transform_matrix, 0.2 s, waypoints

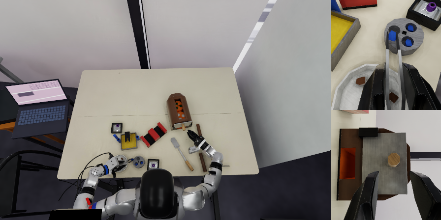R 346 -164 98, 70 72 -1, 1 0 100, 37. L 174 213 54, 37 -71 -60, -87 -49 4, 18. Camera 29 -30 1069, 43 1 -90, 0 -100 0
right matrix: -0.717 0.014 0.697 0.346 0.697 -0.001 0.717 -0.164 0.010 1.000 -0.009 0.098; gripper: 0.037
left matrix: 0.326 -0.869 0.372 0.174 -0.505 -0.493 -0.708 0.213 0.799 0.043 -0.600 0.054; gripper: 0.018

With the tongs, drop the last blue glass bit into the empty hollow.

right matrix: -0.717 0.013 0.697 0.346 0.697 0.000 0.717 -0.164 0.009 1.000 -0.010 0.098; gripper: 0.036
left matrix: 0.308 -0.875 0.375 0.176 -0.473 -0.482 -0.738 0.202 0.826 0.050 -0.562 0.052; gripper: 0.004
